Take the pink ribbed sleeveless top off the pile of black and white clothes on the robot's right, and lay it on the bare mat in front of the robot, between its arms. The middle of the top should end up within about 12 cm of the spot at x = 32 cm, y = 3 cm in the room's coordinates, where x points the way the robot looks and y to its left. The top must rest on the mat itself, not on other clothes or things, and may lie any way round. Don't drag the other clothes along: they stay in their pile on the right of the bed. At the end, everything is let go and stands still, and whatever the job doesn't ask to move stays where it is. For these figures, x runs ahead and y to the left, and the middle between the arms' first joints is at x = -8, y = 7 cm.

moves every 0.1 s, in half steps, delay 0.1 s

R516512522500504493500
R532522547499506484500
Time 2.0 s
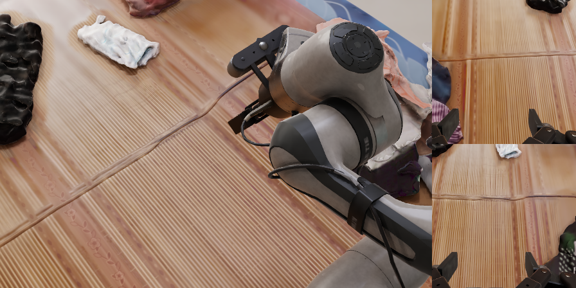C558 R522679380473588539578496562089e603628253 L386679275472588537580500560089e492629168

R548532569500510477500
R556534585499512474500
R557534594501512473500
R557534597499512472500
R556532598499510472500
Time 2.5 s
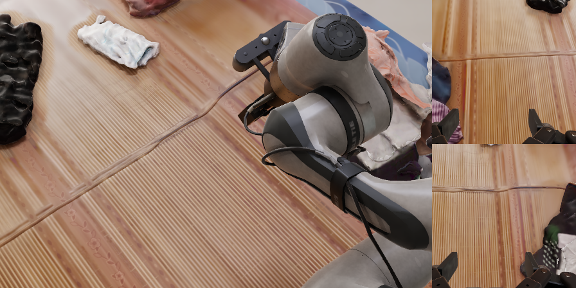C558 R531685390487591539581487557089e595620258 L386679275472588537580500560089e492629168

R554532597499510472500
R554532597501510473500
R553532596502512471500
R553532596502512471500
R551532594502512471500
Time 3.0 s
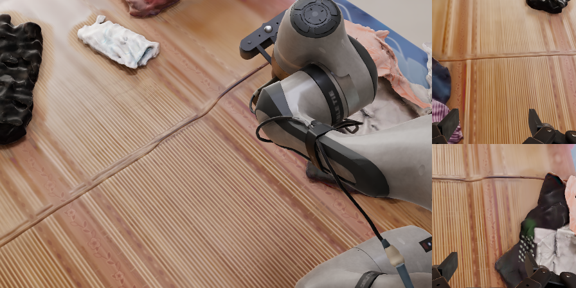C558 R541692405504592538581475552089e583609270 L386679275472588537580500560089e492629168

R551532594502512471500
R550532596501512473500
R550532596501512473500
R549532598501512473500
R549532598502512474500
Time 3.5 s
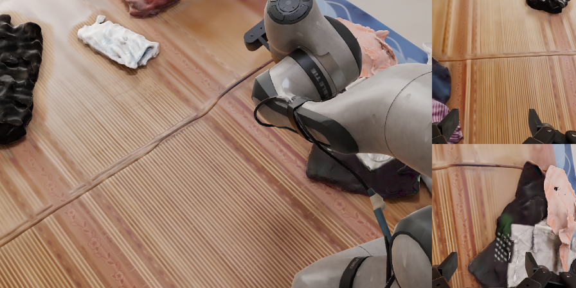C558 R552699419523590536579461547089e572603287 L386679275472588537580500560089e492629168

R549534598502512474500
R549534598502512474500
R550534596501512473500
R550534596501512473500
R552532593499512472500
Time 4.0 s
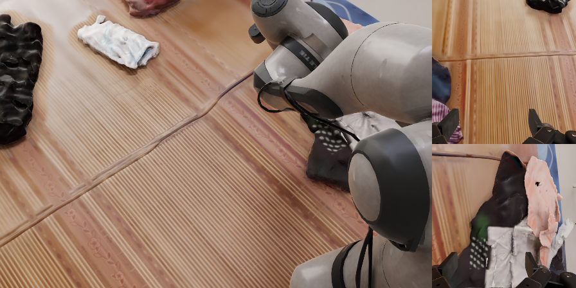C558 R561706433539586534575449542089e565601306 L386679275472588537580500560089e492629168

R554532591499514472500
R554530591500514470500
R554530591500514470500
R555530593502514471500
R555532593502514471500
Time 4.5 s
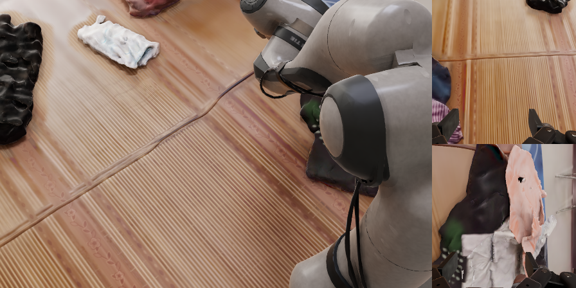C558 R571713448555578530569438537089e561605325 L386679275472588537580500560089e492629168

R557532594502514471500
R558532595500512470500
R558530595500512470500
R558530595500512470500
R557530594502514471500
